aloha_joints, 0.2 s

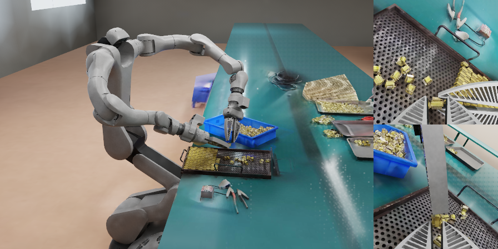R joints -28 -59 -99 -129 45 -21 -38, 547 13 76, 77 48 -42, 64 -62 45, 11. L joints -10 46 115 -80 -94 38 -35, 561 44 101, 6 -68 -73, -71 -54 45, 23. Camera 949 -1673 815, -32 88 -34, 94 34 0
[-0.180, 0.804, 2.007, -1.393, -1.642, 0.666, -0.616, 0.19, -0.485, -1.028, -1.732, -2.251, 0.791, -0.367, -0.661, 0.09]

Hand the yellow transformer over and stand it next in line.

[-0.163, 0.786, 2.005, -1.382, -1.647, 0.657, -0.607, 0.20, -0.485, -1.028, -1.732, -2.251, 0.791, -0.367, -0.661, 0.04]
